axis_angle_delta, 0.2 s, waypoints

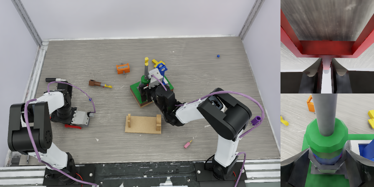R 372 -17 86, 87 44 -23, 45 -89 -1, 58. L 250 395 12, 4 26 -97, -99 16 0, 12. Camera -182 16 959, 51 -1 -86, -3 -100 -1

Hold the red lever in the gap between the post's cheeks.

right position: -0.3 -0.5 0.0; rotation: -0.16 0.00 -0.99 3.1; gripper: 4.7
left position: 0.7 -0.1 1.4; rotation: -0.19 -0.33 0.92 0.3; gripper: 0.0
